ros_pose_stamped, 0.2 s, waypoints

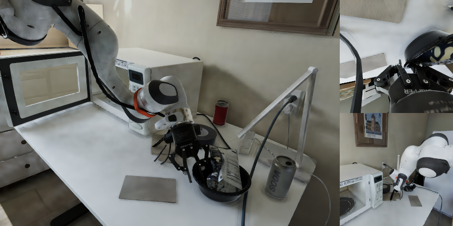R 539 -233 41, -29 -66 -69, 65 -67 36, 34. Camera 58 -508 479, 71 59 -39, 66 -75 7
pose: {position: {x: 0.5393, y: -0.2326, z: 0.0414}, orientation: {x: 0.876, y: 0.284, z: -0.262, w: 0.290}}
gripper: {position: 0.0344}

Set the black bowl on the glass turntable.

pose: {position: {x: 0.5393, y: -0.2324, z: 0.0416}, orientation: {x: 0.875, y: 0.284, z: -0.262, w: 0.292}}
gripper: {position: 0.0311}
